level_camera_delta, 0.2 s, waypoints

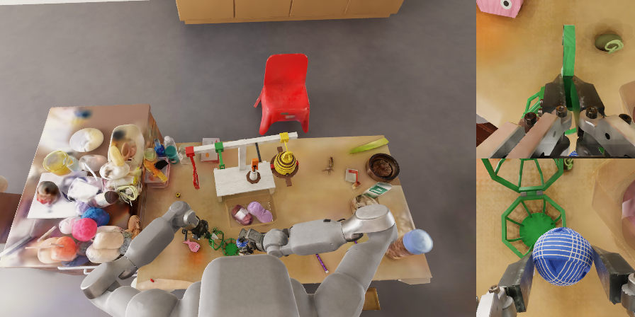R 8 1347 257, -42 89 18, 36 -1 93, 55. L -151 1379 288, 29 95 -12, 39 0 92, 8. Camera 1451, -1 89 46, 100 1 0

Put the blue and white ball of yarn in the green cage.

R476502493500501503490 L500500500500500500492
